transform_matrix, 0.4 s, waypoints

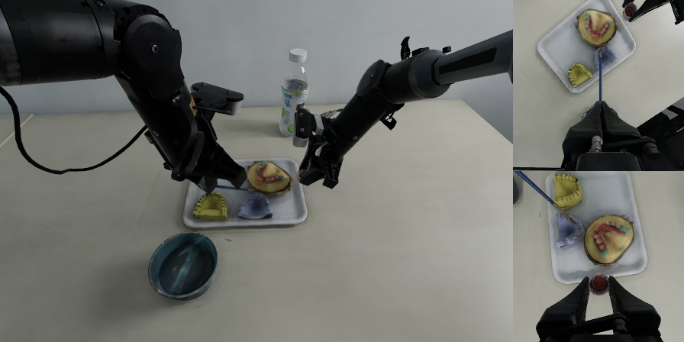R 382 -125 62, 6 44 -90, 99 -12 0, 31. L 265 55 170, 15 -14 -98, -60 -80 2, 3. Camera -7 -18 464, 71 0 -71, -2 -100 -2
right matrix: 0.106 0.993 0.056 0.382 0.892 -0.120 0.437 -0.125 0.440 0.004 -0.898 0.062; gripper: 0.031
left matrix: 0.787 -0.599 0.146 0.265 -0.584 -0.801 -0.136 0.055 0.198 0.021 -0.980 0.170; gripper: 0.003

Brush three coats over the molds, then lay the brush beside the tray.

right matrix: 0.106 0.993 0.057 0.382 0.891 -0.121 0.437 -0.125 0.441 0.004 -0.898 0.062; gripper: 0.023
left matrix: 0.790 -0.597 0.139 0.266 -0.583 -0.802 -0.132 0.055 0.191 0.023 -0.981 0.166; gripper: 0.000
